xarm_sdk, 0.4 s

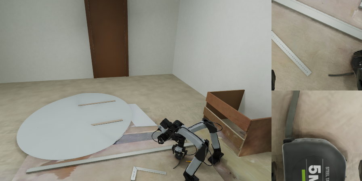R 233 66 80, -12 29 -95, 92 39 0, 98. L 277 272 353, 44 -2 -90, -1 -100 2, 98. Camera -350 1040 1242, 73 -55 -40, -60 -80 0
right.set_servo_cartesian([232.9, 66.2, 79.8, 179.7, -18.0, 113.0])
right.set_gripper_position(850)
left.set_servo_cartesian([276.9, 271.9, 353.4, 178.8, -26.2, -0.1])
left.set_gripper_position(850)

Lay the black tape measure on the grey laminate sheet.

right.set_servo_cartesian([231.7, 63.2, 74.6, 180.1, -17.7, 112.2])
